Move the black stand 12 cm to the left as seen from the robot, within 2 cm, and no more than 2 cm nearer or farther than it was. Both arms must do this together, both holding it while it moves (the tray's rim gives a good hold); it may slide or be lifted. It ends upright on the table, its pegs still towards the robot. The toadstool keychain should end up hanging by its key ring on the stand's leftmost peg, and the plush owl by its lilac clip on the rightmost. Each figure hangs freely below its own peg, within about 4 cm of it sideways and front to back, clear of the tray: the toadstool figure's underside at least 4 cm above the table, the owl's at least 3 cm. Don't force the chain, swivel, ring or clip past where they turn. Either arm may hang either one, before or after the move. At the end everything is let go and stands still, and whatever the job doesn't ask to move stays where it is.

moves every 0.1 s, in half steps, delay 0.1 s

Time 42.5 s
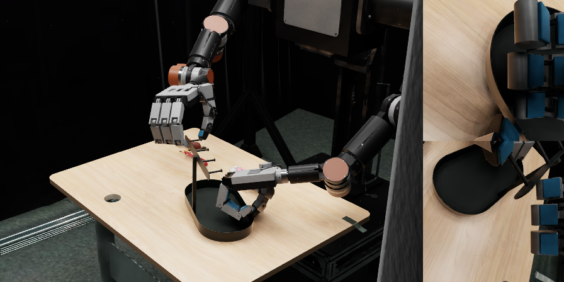C524 R490678648515596476581502559038e504635775 L527723617505596472406495466000e630653638

R506502495 L507500489
R506502495 L505500491
R506500495 L505498491
R503500498 L504500495
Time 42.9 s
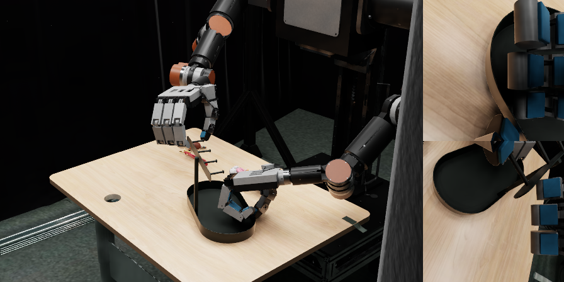C524 R491678647514596476580503559038e506634773 L528723615504596472406495467000e630652636

R503500498 L504500495
R505500496500498500500 L505500494
R503500498 L505500494
R500500497 L505500496
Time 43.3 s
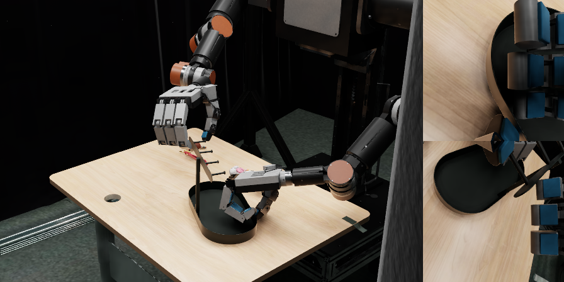C524 R492678646514596476580503560038e506634773 L529723614504596472406495467000e631652636

R502500496 L505500496
L504500495
R502500499 L502500496
R503500498500498500495 L502500496
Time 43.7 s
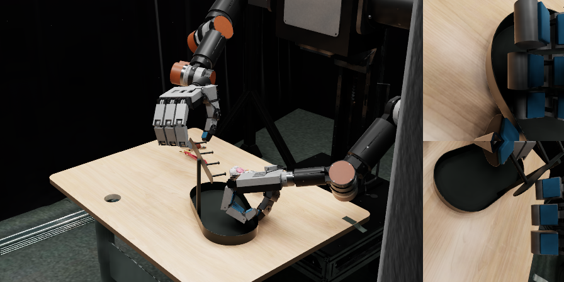C524 R492678646514596476580503560038e507634772 L530723614504596473406495467000e632653635

R503500498500498500495 L502500496
L502498496
R502500499 L504498495
hold
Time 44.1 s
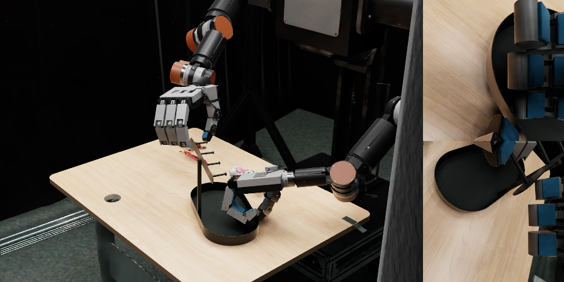C524 R492678645514596476579503561033e507634772 L531723613504596472406495467000e632653635

hold
R502500499 L503500498
R503500498 L503500498
L503500498
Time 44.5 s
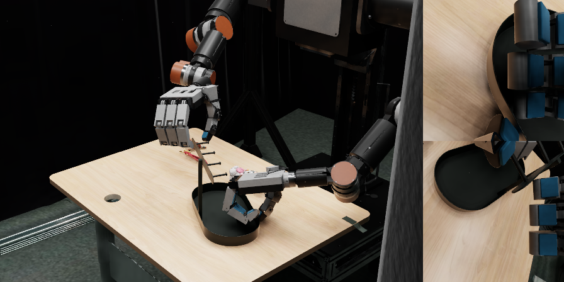C524 R493678645514596476579503561033e507634772 L531723612504596472406495467000e633653634

L502500496
R500500497 L502500496
L502500496
hold
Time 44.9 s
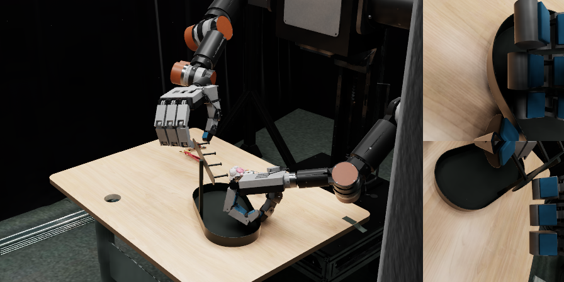C524 R493678645514596476579503561032e507633771 L532723611504596472406495467000e633653634

hold
hold
hold
hold
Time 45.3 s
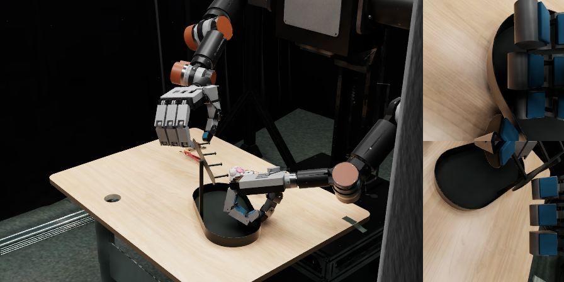C524 R493678645514596476579503561032e507633771 L532723611504596472406495467000e633653634

hold
hold
R497500500 L499500498
R494500499 L498500497
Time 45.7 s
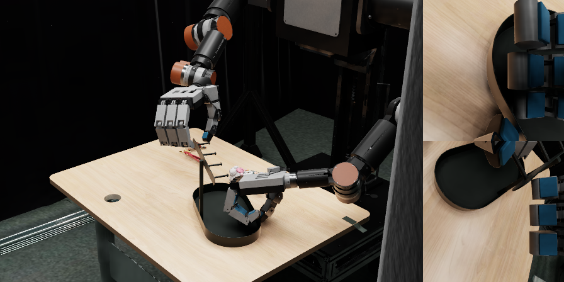C524 R493678644514596476579503561032e507633771 L532723611504596472406495467000e633653634

R496500498
R497500500 L497500500
R497500502498498501517 L497500500500502500514
R497500502498498501518 L500498500500502500508
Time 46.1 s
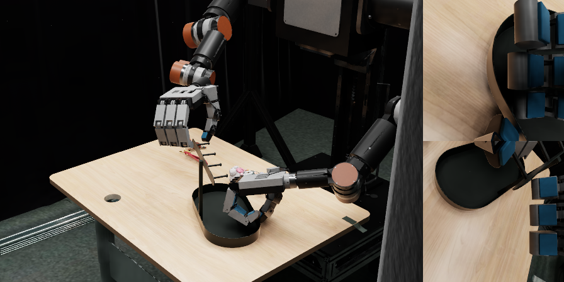C524 R492678644514596476579504561036e506633771 L531723611504596472406495467002e632652634

R499498506500500500527e509510508 L500492500500500500513
R503492508502502499520e503506510 L500490500500500500510
R499482508500502497510 L503484500500500500515
R501466507 L507480502500500500511
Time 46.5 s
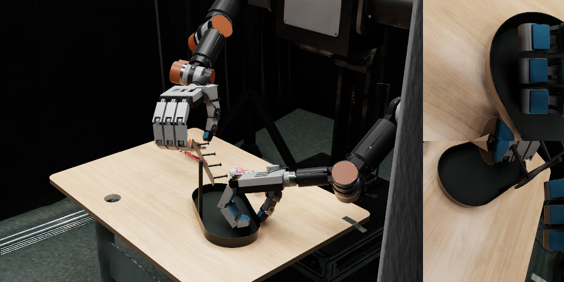C524 R492677646512596477579505561064e504633773 L531721611504596473406495467018e634653633

R494450522 L510462503500498513508
R494440535 L511446501502496526505
R492462532 L515464506503496520509
R494494528500500497500 L516484511502496509507
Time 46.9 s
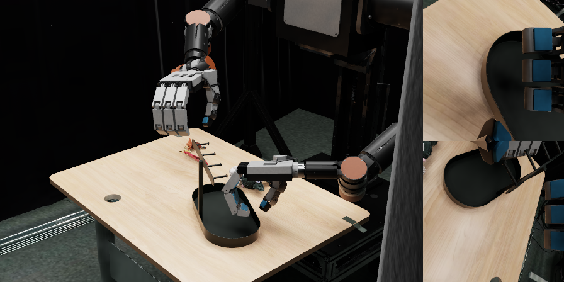C524 R492668651513596476579504561065e489631779 L533712611494596474408484465029e644659634

R494506528 L515486513502496506500
R494506528503500500500 L515486513502496506500
R494506528e486524528 L517488512502496506500
R494504528503498500500e490526530 L515488513502496506500
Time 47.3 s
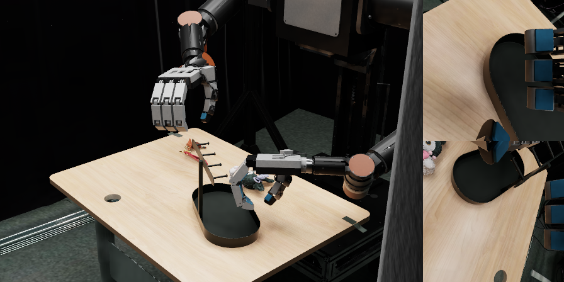C524 R490668657512597477579504562065e483633785 L536708614489596474410480462033e651663638

R494506528 L514488512502496506500
R496506518 L509492508
R498508517502500499495 L504492512500496503500
R496510524503500500495 L502486519501494504500
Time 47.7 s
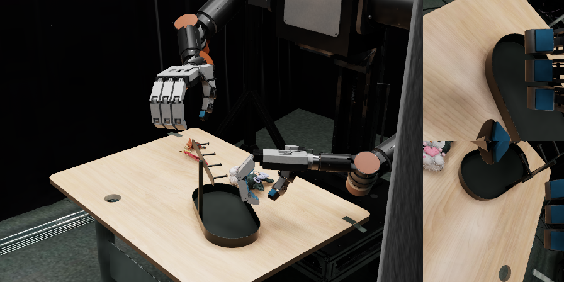C524 R489669662513597478578504562065e481637790 L539706616486596475412477459033e656666641

R494510528 L504486525501496504500
R495510526503500500500 L503488523501496504500
R495512526e498522527 L501488524502494503500
R496510528503498500500e499524528 L501486524502494503500
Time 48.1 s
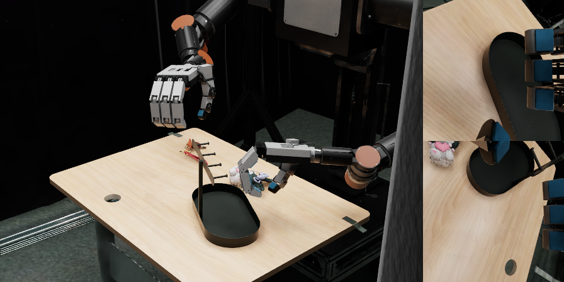C524 R488670667511597480578504562062e478639795 L539703621484596475415474455033e659668647

R496512528 L503486523501496504500
R497510522 L502490519
R499512521503500500500 L498492520501496502506
R498514524504498502500 L493490523502496503506e495506536
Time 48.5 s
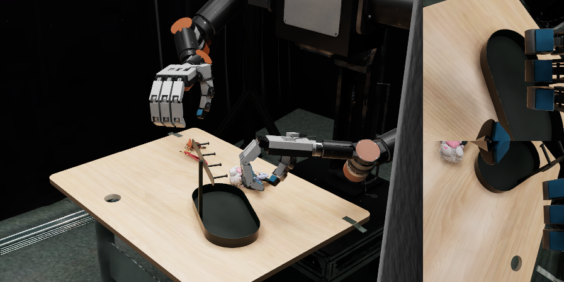C524 R487672672511598481578503563062e478643801 L540700626483595475417472452034e661669652

R500514526 L492488526501496504500
R500514526503498500500 L493488523501496504500
R500514526 L492490526502496503500
R500514526504498502500e501514524 L491490525
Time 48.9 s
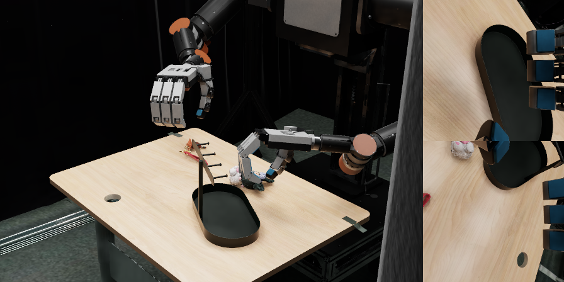C524 R487674678510598483577503564062e476644805 L538697631481595475419471449038e660670660

R500516526e501514524 L491488525501496502500
R500514523 L492490522
R502516522503498500500 L494496525501498504510
R504518522 L495498526501498504510
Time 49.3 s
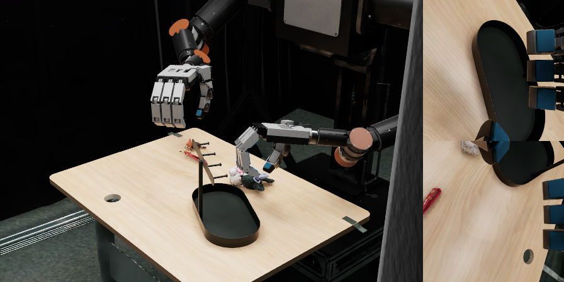C524 R487677683509598485576503565062e475647810 L537695636480595475421470447040e660671666

R503518523504498502500 L495500529502498503506
R503520523 L494500528501498502500
R504520522503496500500 L495500529501496502500
R504520525 L495500529
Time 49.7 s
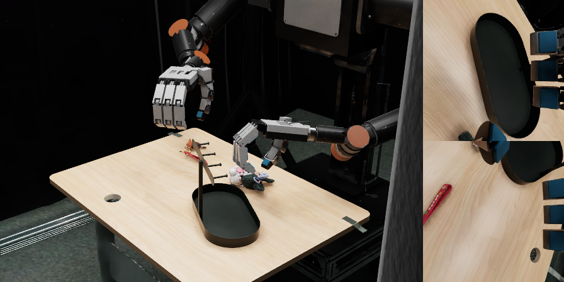C524 R487680687508599486575503566062e475648814 L536695641479595475423468445046e659670674

R503520523504498502500 L495500529502498503500
R503518520 L494498525
R503518518503498500492 L496504524502498503515
R502522519504498502492 L496506528501498504515
